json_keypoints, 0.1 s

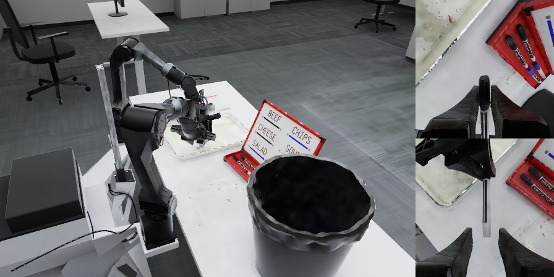R 212 -53 160, 33 34 -88, 73 -69 0, 33. L 288 28 114, 18 -48 -86, 70 -55 45, 14. Camera -132 -993 840, 32 77 -55, 92 -38 -1
{"right": {"points": [172.9, -93.9, 266.0, 192.9, -34.5, 160.3, 231.4, -71.0, 160.4]}, "left": {"points": [267.0, 84.9, 217.0, 300.3, 18.3, 121.4, 276.4, 37.1, 106.1]}}

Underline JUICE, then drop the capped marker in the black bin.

{"right": {"points": [188.3, -78.3, 234.7, 208.0, -19.2, 128.8, 246.4, -55.5, 128.9]}, "left": {"points": [267.0, 84.9, 217.0, 295.4, 22.2, 118.3, 281.4, 33.2, 109.2]}}
